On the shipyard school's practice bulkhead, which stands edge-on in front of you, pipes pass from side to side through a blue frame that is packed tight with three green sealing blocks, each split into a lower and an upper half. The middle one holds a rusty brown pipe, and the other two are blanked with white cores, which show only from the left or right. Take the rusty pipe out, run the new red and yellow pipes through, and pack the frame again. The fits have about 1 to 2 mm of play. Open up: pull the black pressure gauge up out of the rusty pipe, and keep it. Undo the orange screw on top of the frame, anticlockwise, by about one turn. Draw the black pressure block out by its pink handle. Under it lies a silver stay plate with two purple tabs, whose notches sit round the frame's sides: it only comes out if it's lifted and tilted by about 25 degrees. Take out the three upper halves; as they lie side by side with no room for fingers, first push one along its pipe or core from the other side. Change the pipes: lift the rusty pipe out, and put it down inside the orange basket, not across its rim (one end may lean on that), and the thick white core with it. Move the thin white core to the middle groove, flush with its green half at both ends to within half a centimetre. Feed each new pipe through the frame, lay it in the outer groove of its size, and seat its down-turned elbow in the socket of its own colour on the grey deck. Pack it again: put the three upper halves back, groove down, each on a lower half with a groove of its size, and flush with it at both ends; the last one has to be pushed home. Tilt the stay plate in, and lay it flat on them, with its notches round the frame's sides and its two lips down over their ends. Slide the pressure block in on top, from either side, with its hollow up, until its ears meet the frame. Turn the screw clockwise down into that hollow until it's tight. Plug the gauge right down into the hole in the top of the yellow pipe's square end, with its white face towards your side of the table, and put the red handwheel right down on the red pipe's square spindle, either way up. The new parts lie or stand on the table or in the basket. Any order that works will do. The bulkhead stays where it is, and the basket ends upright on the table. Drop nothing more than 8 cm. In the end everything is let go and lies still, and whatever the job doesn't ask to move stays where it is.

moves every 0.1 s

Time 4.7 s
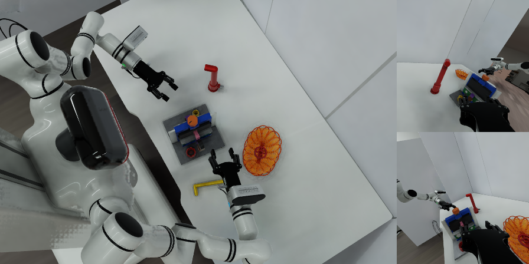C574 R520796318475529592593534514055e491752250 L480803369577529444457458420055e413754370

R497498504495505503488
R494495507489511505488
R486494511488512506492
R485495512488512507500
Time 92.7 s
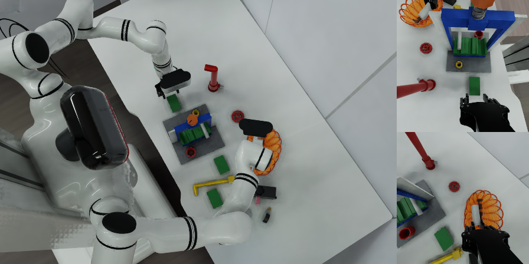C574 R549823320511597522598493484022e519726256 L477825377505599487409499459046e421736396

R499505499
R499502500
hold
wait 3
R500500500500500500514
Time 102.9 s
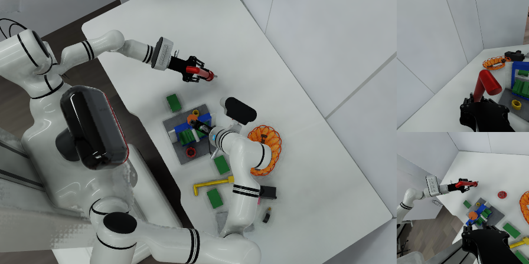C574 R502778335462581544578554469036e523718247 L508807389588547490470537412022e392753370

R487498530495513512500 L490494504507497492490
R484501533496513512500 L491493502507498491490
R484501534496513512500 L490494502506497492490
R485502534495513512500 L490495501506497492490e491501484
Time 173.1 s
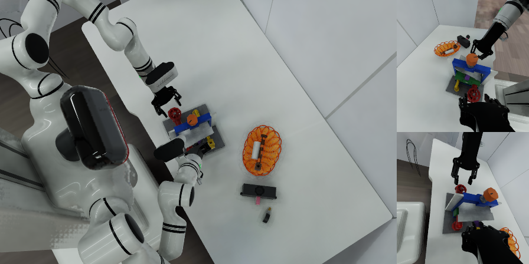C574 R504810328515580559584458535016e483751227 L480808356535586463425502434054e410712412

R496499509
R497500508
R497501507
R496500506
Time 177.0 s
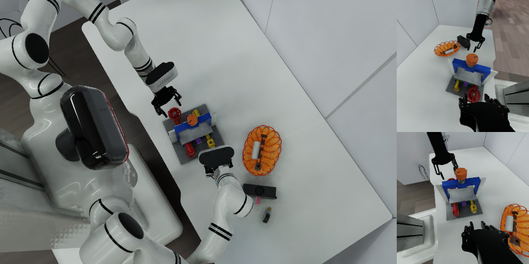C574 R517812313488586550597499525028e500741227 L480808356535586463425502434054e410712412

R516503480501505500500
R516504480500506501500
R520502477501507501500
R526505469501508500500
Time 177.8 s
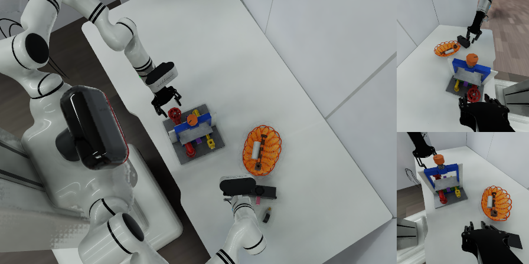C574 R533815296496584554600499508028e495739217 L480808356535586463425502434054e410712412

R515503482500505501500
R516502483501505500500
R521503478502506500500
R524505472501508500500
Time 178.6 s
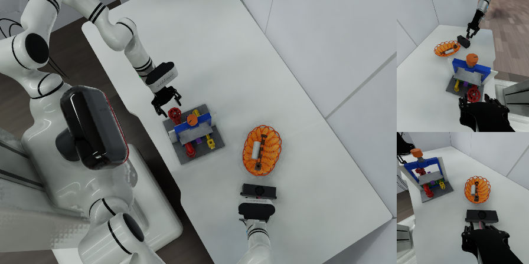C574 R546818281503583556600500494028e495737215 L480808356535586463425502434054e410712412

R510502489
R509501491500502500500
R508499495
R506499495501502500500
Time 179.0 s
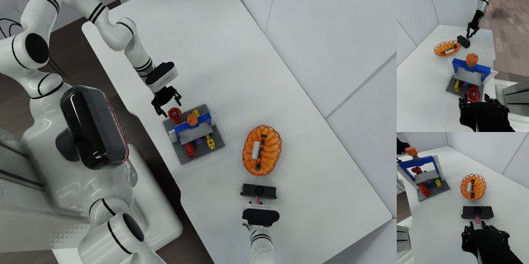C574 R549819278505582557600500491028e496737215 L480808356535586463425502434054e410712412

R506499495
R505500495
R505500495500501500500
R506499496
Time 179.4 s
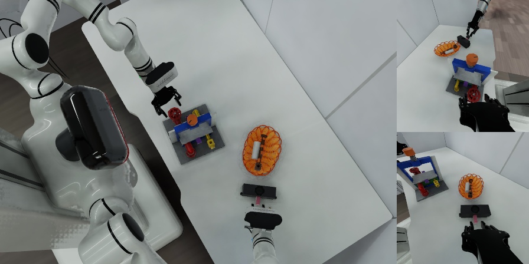C574 R550819276505582557599501490028e496736215 L480808356535586463425502434054e410712412

R504499497
R502498499
R501498500
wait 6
R501507506
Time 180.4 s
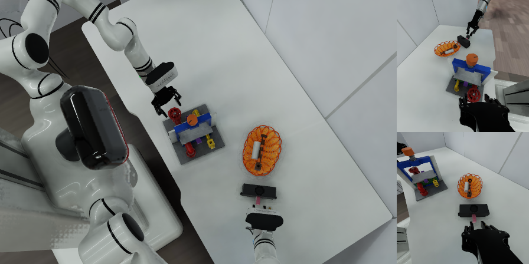C574 R551819276506582557599500489028e497737216 L480808356535586463425502434054e410712412

R501515511500501500500
R500519516
R499519516
R500515513
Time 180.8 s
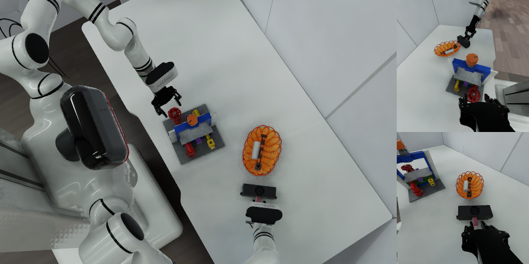C574 R552826281506582557599500488028e498739221 L480808356535586463425502434054e410712412

R499512510
R499507506
R498503503
R499502501500500500473
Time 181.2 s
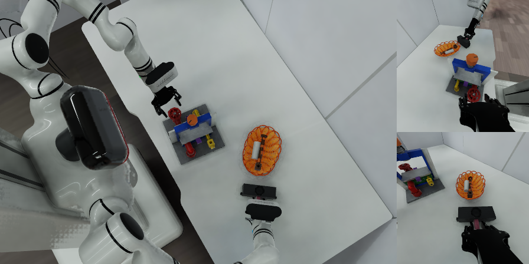C574 R552828283506582557599500488022e499740223 L480808356535586463425502434054e410712412

R499502500500500500473
R499502500500500500484
R499502500500500500489
R499502501500500500489
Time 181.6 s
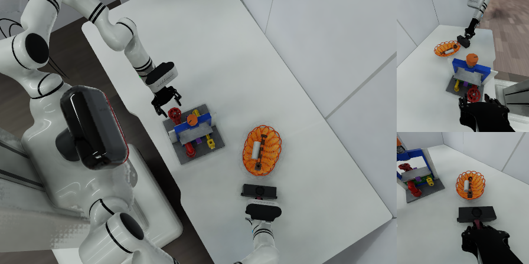C574 R552828283506582557599500489012e499740222 L480808356535586463425502434054e410712412

R499501500500500500489
R497485502500499500490
R495469504500497500490
R490456509499492499490
R483454511499488500490
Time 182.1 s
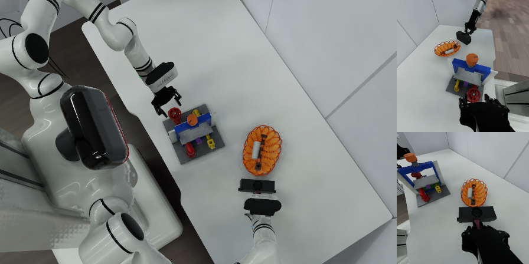C574 R548815287502582558600501496012e499737218 L480808356535586463425502434054e410712412

R478467517500487500490
R479480519499489499490
R476485522500489500490
R476491522500490499490
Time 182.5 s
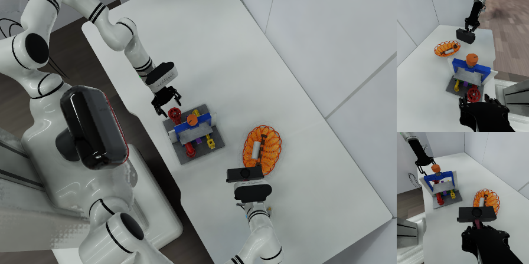C574 R538807295493582557599501512012e501735218 L480808356535586463425502434054e410712412

R475497523500491500490
R473501526500491500490
R484499517501494500490e499508510
R484500517501494500490e499508510
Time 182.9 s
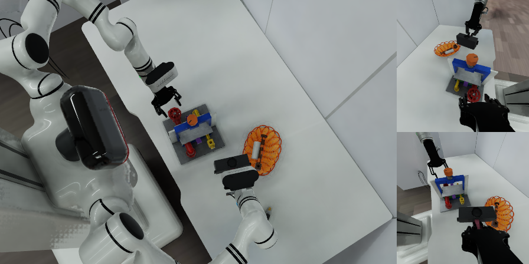C574 R530807303487582556597501522012e501737221 L480808356535586463425502434054e410712412

R479503521500493500490
R471502528501491500490
R484500517501495500490
R484501517500494500490
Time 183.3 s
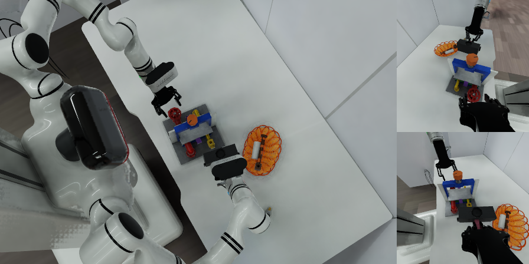C574 R522808310482582554595501531012e502739226 L480808356535586463425502434054e410712412

R478502521500492500490
R473501526501491500490
R483500517501495500490
R487500514501496500490
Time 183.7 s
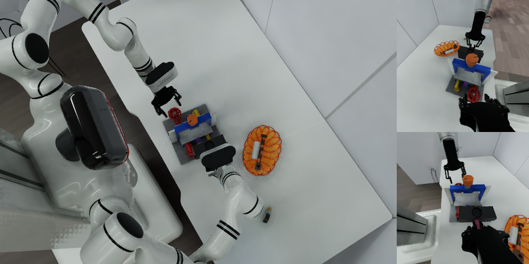C574 R514809318477582552592501540012e503741231 L480808356535586463425502434054e410712412

R487501513500496500490
R486500514500496500490
R490499511501496500490
R492499509501497500490
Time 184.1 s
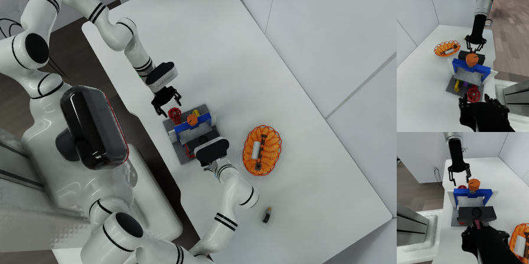C574 R509810322474582551590500544012e503742234 L480808356535586463425502434054e410712412

R493500507500498500490
R494500506
R495499506501498500490
R495499506
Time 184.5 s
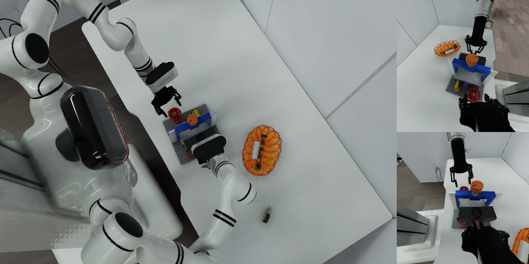C574 R507810324473582550589500546012e503742236 L480808356535586463425502434054e410712412

R495499506500498500490
R495499505
R497499503
R498499501
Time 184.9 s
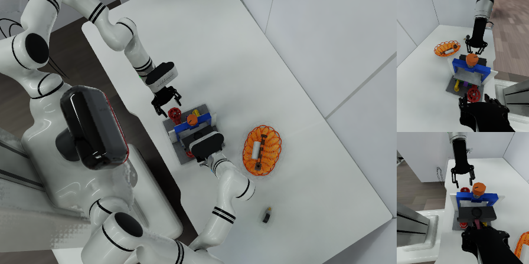C574 R506810325473582550588500548012e503742237 L480808356535586463425502434054e410712412

hold
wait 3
R498500504
R496500507501500500490
R495500509
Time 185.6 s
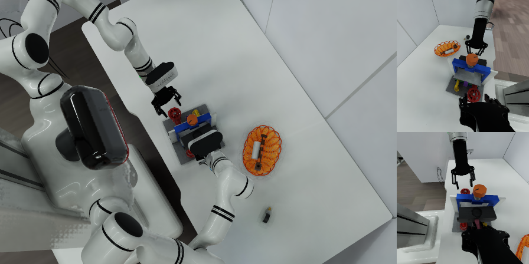C574 R505810327473582550588500548012e503743238 L480808356535586463425502434054e410712412

R496500508
R499500507
R502500506501501500490
R499500505500504500490
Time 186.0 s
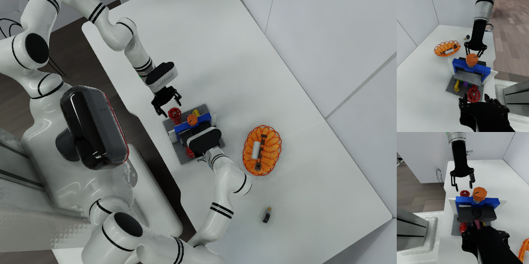C574 R504810329473582551589500546012e503743239 L480808356535586463425502434054e410712412

R496500505500507500490
R495500507501505500490
R495501508
R495500508500501500490
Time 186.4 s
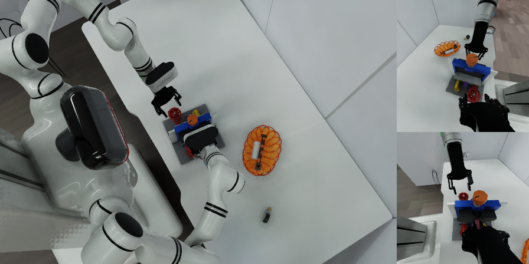C574 R502810332476582553591500541012e501745239 L480808356535586463425502434054e410712412

R496499507
R498500504
R498500504
R498500505
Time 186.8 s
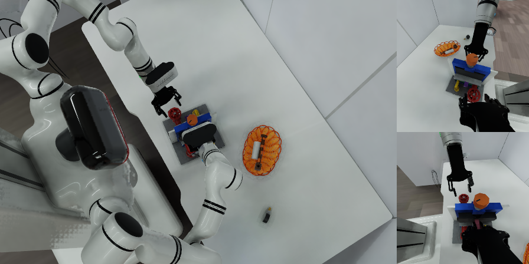C574 R501810334476582553591500541012e501745241 L480808356535586463425502434054e410712412

R498500506
R498500506
R499500504
hold
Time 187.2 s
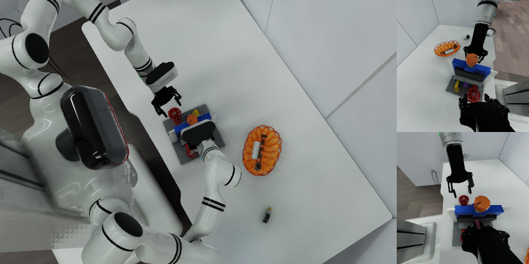C574 R500810335476582552591500541012e501746242 L480808356535586463425502434054e410712412

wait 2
R500500501501501500514
R500500501501501500513
R500500501500500500510
hold
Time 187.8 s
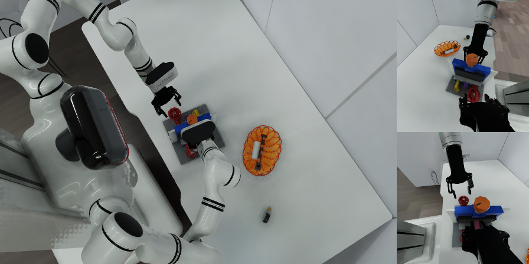C574 R500810336476581553591500541024e501746242 L480808356535586463425502434054e410712412

hold
hold
hold
R505490490500501500500
R510480480500502500500
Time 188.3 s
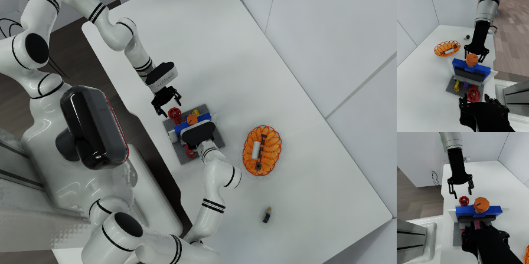C574 R501807334476581554592500540024e501745240 L480808356535586463425502434054e411712412

R511486483
R515499479500505499500 L501494499501499502489
R519503474501508500500 L503489498503498503489
R524506469500510500500 L506485497504499503492
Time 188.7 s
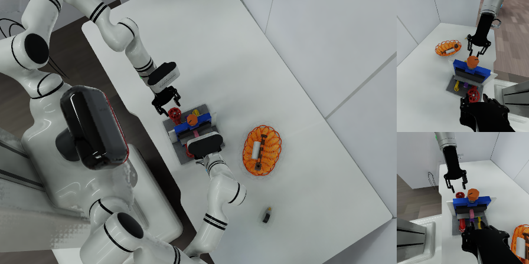C574 R507806325481581556595500533024e499744232 L480805356533588466427500432045e413710412

R523505470500509500500 L505485498504499504500
R523505470501509500500 L505484498504498504500
R524505469501510500500 L505485497504498503500
R523506469500510500500 L505484497504498504500
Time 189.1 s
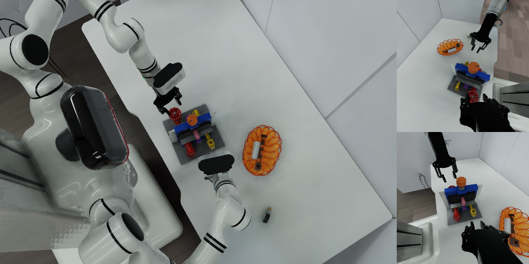C574 R516808313488580559598499520024e494743222 L482799355528592472430500429044e420707412

R523506469500509500500 L505483497504498505500
R523506470501509500500 L505482495504498504500e521493495
R523506470501510500500 L505484494504498504500e522495493
R523507470501510500500 L505486494504498505500
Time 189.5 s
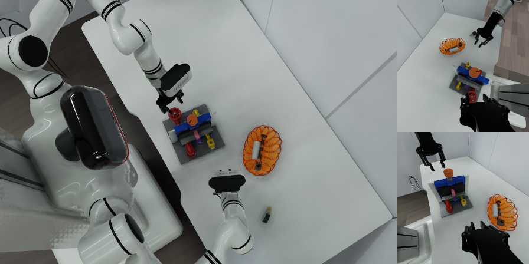C574 R525810302496579561600499508024e489742216 L483792354523595478433499425044e429703410

R523507470500509500500 L507487494504497505500
R523508470500509500500 L508487493504497505500
R523508471501509500500 L508488492504498505500
R523508471501510501500 L508488493504498504500
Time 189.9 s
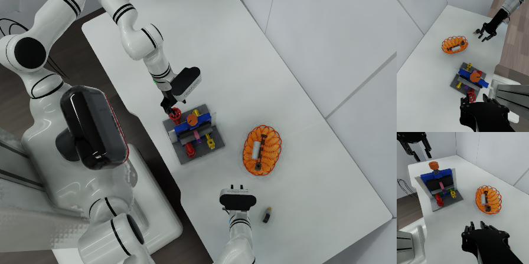C574 R534813290504578562600499495024e485741212 L486788352517597485437499422044e440699405

R523508472501510500500 L508491492504497505500
R524509473501509500500 L509493491504497505500
R523510473501509500500 L510494489504498505500
R524509474501509500500 L510496489504498505500
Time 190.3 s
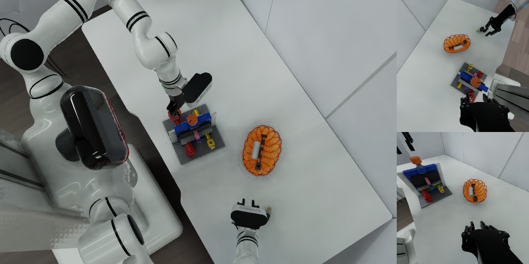C574 R543817279512577562598500482024e484740211 L490785349510599491441499419044e449696398

R523509474501510500500 L510498488504497505500
R522508476501509500500 L509499489503497505500
R514504486501505500500 L506499492502499503500
R512503490501504500500 L504500493502500502500
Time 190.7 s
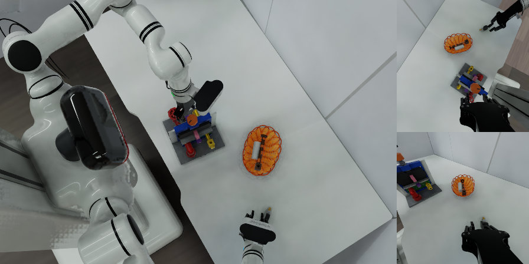C574 R550821271518577561596501472024e485740212 L494784345505600495444499417044e456695390

R513502489501504499500 L504500494502499503500
R512503488500504499500 L505500494502499503500
R510502492500503500500 L504501495e508505488
R509502493500503500500 L503501495501500501500e506505491
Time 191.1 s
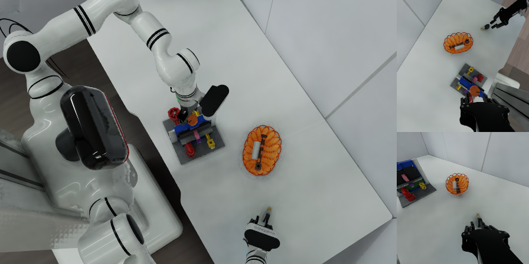C574 R554822266521577561594501467024e486740213 L496784344502600498446499416044e459696385

R508500494 L502501496501499501500
R506500495501502499500 L502500497
R506500496 L502500498501499501500
R505501496 L502500498
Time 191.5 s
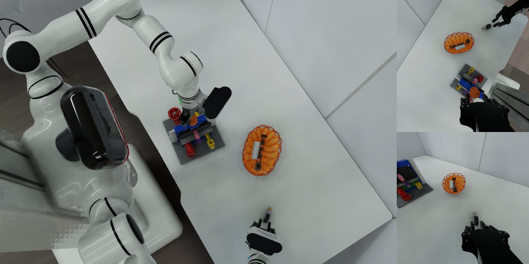C574 R556823264523576561593500464024e487740213 L497784343501600499447500415044e461696383

R505500497500501500500 L501500497501500502500
R505499498 L501500498
R504500497 L501500498
R503499498
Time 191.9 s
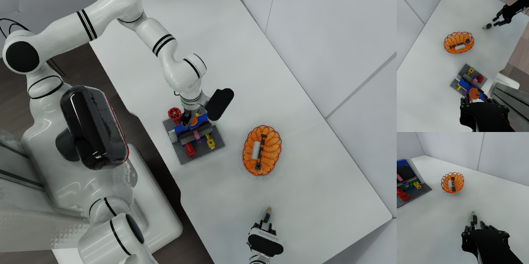C574 R557824263523576560593501464024e488740213 L497784342500600500447500415044e462696381

R502498500
R502498500
R502498499
R502499499
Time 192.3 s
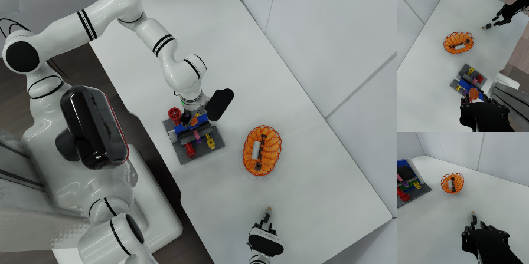C574 R557823263523576560593500464024e488740213 L497784342500600500447500415044e462696381

R502499499
hold
hold
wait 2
L500509500500506500500
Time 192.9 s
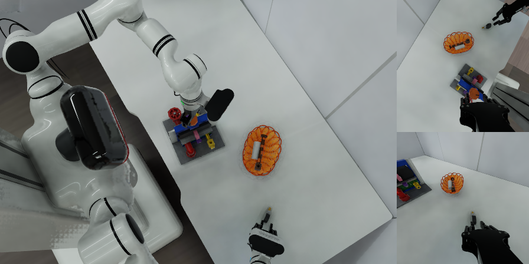C574 R557823263523576560593500464024e488740213 L497785342500600500445500416044e462696381

L500517500500510500500
L500517499500509500500
L500513499499504500500
L500511499
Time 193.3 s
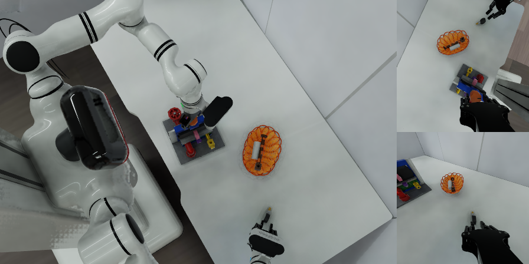C574 R557823263523576560593500464024e488740213 L497791342499600500437499422044e462699381

L500508501
L501504500
hold
L500501500500500500495
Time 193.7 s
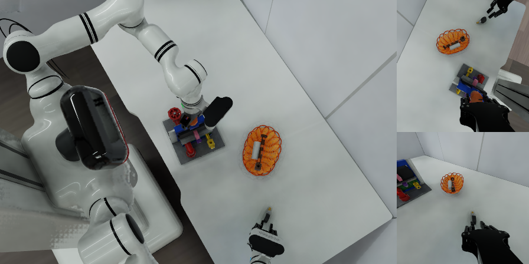C574 R557823263523576560593500464024e488740213 L497792342499600500437499422043e462700381

L500500500500500500495
L501500500500500499491
L501500500500500499491
L500500500500500500491
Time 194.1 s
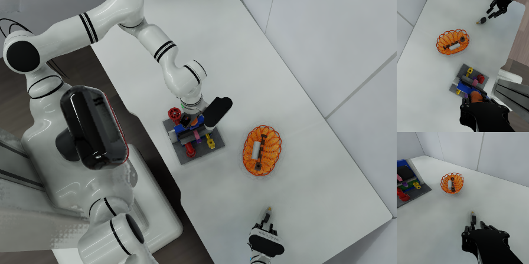C574 R557823263523576560593500464024e488740213 L497792342500600499437499422033e462700381

L500500500500500500491
L500500500500500500491
L500500500500500500495
L500500500500500500495
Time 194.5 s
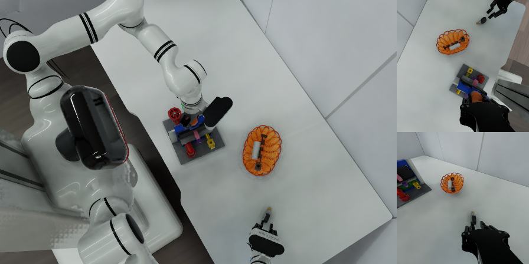C574 R557823263523576560593500464024e488740213 L497792342500600499437499422032e462700381

L500500500500522500495
L500501500500545500506
L500501500500551500500
L500501501500551500500e499508499
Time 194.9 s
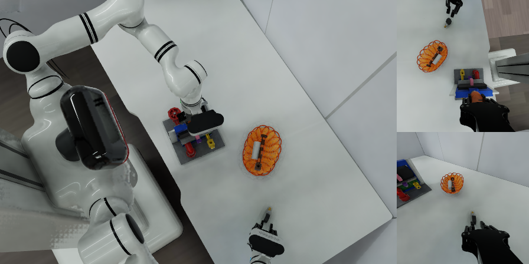C574 R557823263523576560593500464024e488740213 L497792342500600499403500475032e462701380

L501501501500551500500e499509499
L500502501500551500500
L501501501500551499500
L501501501500551499500
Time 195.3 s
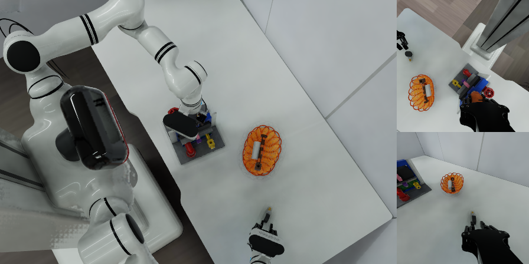C574 R557823263523576560593500464024e488740213 L497793342500600499414500552032e462702380

L502501500500551500500
L502501500500551500500e500507498
L502501500500550499500e499509499
L501501500500550499500
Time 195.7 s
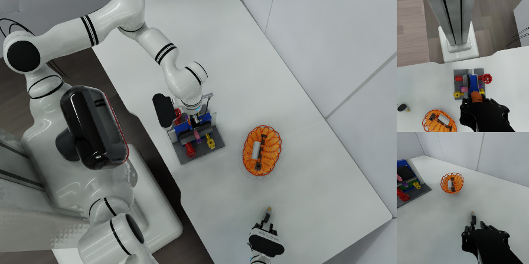C574 R557823263523576560593500464024e488740213 L497793342499600500476500597032e462704380

L501501500500551499500
L501501499500552500500
L501501499500551500500
L501501499499551500500e499506500
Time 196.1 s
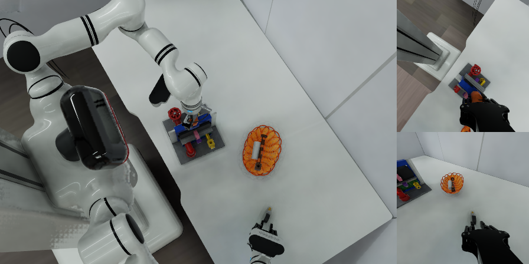C574 R557823263523576560593500464024e488740213 L497793342499600500553500585032e462703380

L501501499499551500500e498507501
L501502499500550499500
L501501499500551499500
L501501499499552500500
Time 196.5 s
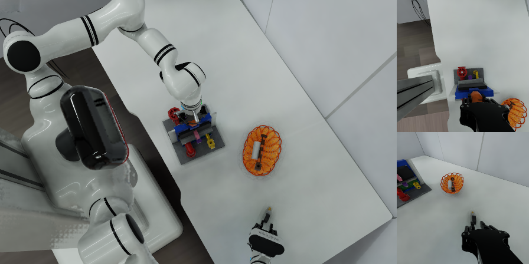C574 R557823263523576560593500464024e488740213 L497794342500600500597500522032e462704380

L501501499499551500500
L500501499499550500500e499506501
L500501499500551499500e498507500
L500502499500551499500
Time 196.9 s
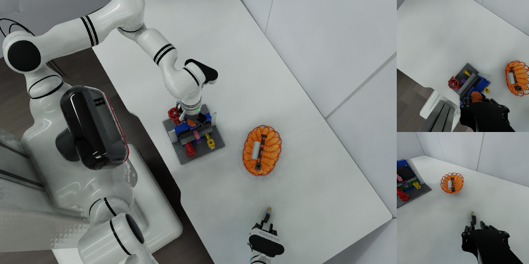C574 R557823263523576560593500464024e488740213 L497794342500600500585500447032e461705380

L500501499500551500500
L500501499499551500500
L500501499499551500500
L500501499500551500500
